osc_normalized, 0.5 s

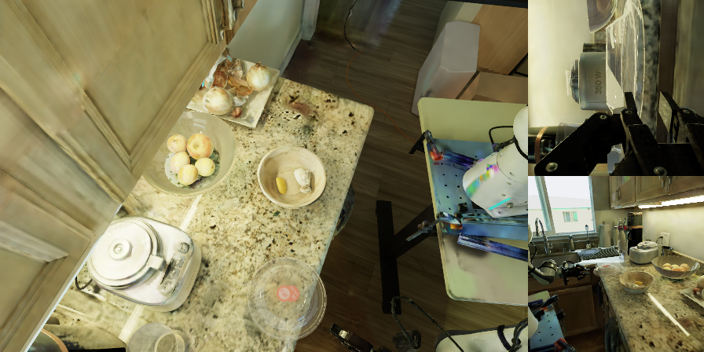R 441 414 5, 86 -51 -3, -3 1 -100, 29. Camera 622 471 961, 3 -45 -89, -100 -8 0

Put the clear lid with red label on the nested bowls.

[-0.002, -0.002, -0.001, 0.000, 0.000, 0.000, 0.32]
